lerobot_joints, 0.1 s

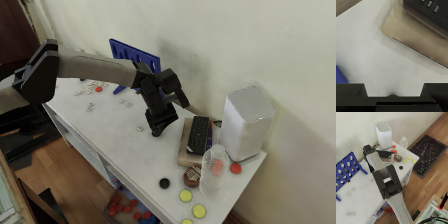R joints -21 169 141 -48 2 6, 506 -195 13, 22 -12 -97, -46 -89 0, 27. Camera 206 -599 585, 49 54 -69, 71 -70 -5
{"j1.pos": -21.0, "j2.pos": 168.5, "j3.pos": 140.9, "j4.pos": -47.9, "j5.pos": 1.7, "j6.pos": 6.1, "grip.pos": 37}

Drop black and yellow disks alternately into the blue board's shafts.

{"j1.pos": -20.9, "j2.pos": 160.9, "j3.pos": 132.6, "j4.pos": -47.3, "j5.pos": 1.4, "j6.pos": 5.8, "grip.pos": 26}
